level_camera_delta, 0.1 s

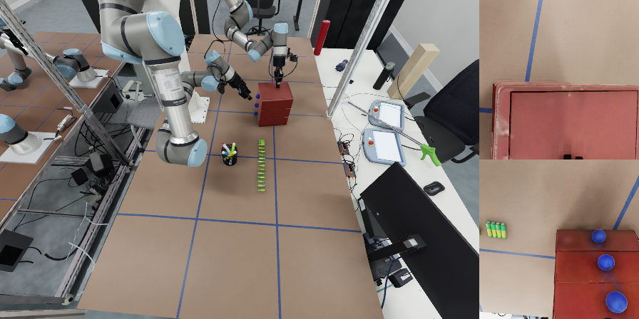R 56 767 1004, 64 77 6, -9 0 100, 56. L 236 777 1107, 4 90 -43, 8 -43 -90, 8. Camera 1009, 0 82 58, 100 0 0

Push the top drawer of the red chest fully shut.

R498488478500500500504 L500501502500500500499
